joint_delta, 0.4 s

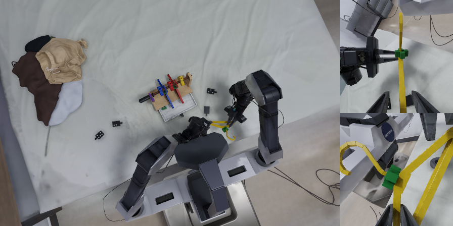R joints -1 121 -54 42 31 -117, 177 -249 111, -53 52 -67, 84 39 -37, 9. L joints -63 128 -64 -28 -2 88, 209 -140 161, 13 -74 -66, -54 51 -67, 32. Camera 173 82 1302, 14 -5 -99, -34 -94 0

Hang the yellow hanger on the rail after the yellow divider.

R500503498503500498491 L498539463504500496468
